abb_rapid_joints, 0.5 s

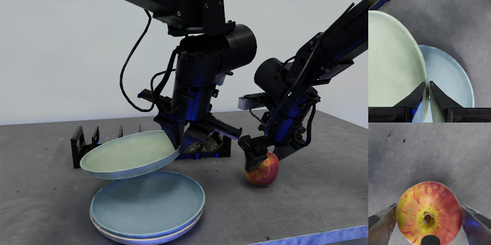R joints 19 84 46 -27 0 0, 306 -196 48, 39 14 -91, 33 -94 0, 69. L joints -62 107 90 -63 -25 -22, 246 -7 125, 43 6 -90, -54 -78 -31, 4. Camera -213 88 314, 93 -21 -29, -22 -98 0
T_ROB_R: MoveAbsJ [18.9,83.7,45.7,-26.7,-0.1,-0.2], vmax, fine, tool0;
T_ROB_R: g_MoveTo 68.6;
T_ROB_L: MoveAbsJ [-61.6,106.8,90.2,-63.4,-25.3,-22.0], vmax, fine, tool0;
T_ROB_L: g_MoveTo 4.4;

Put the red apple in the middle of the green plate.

T_ROB_R: MoveAbsJ [21.9,79.8,55.5,-40.5,1.0,2.3], vmax, fine, tool0;
T_ROB_R: g_MoveTo 53.3;
T_ROB_L: MoveAbsJ [-73.1,115.8,88.5,-67.7,-31.9,-34.8], vmax, fine, tool0;
T_ROB_L: g_MoveTo 0.0;
